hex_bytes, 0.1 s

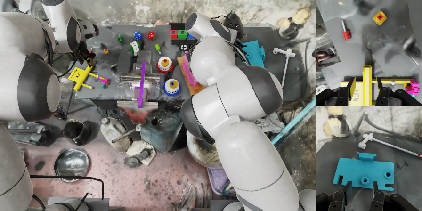R 396 846 642, 79 61 10, 14 -2 -99, 41. L -324 862 577, 1 100 0, 92 0 -39, 41. Camera 922, 1 92 39, 100 -1 0

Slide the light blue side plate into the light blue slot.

7E67FE81B7ED8158328B180080080080080080089F
